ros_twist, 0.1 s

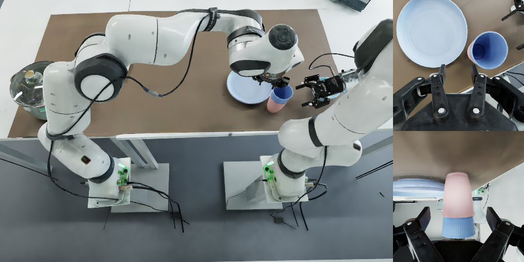R 272 -461 87, -9 90 -43, -100 -9 3, 88. L 264 -288 196, 25 -20 -95, -45 -89 7, 47. Camera -251 -1 930, 40 0 -92, -2 -100 0

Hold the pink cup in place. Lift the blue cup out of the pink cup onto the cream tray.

right_twist: {linear: {x: -0.002, y: 0.009, z: -0.019}, angular: {x: 0.00, y: 0.00, z: 0.00}}
right_gripper: {position: 0.088}
left_twist: {linear: {x: -0.012, y: -0.026, z: -0.005}, angular: {x: 0.00, y: 0.00, z: 0.00}}
left_gripper: {position: 0.046}
